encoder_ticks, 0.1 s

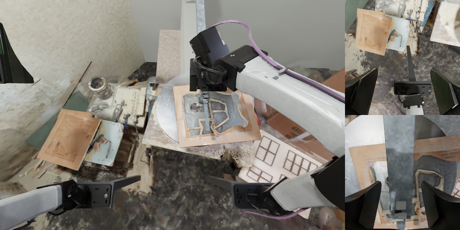R joints 32 106 82 -40 15 29, 369 -113 102, 49 -1 -87, -1 -100 1, 64. L joints 11 85 110 -87 5 11, 273 356 319, 48 1 -88, -1 -100 -2, 87. Camera 90 0 611, 32 0 -95, 0 -100 0
2412,3259,2980,1588,2224,2376,64,2172,3012,3299,1060,2100,2172,87

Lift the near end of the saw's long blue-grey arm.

2411,3260,2974,1593,2217,2372,65,2172,3012,3299,1060,2100,2172,87
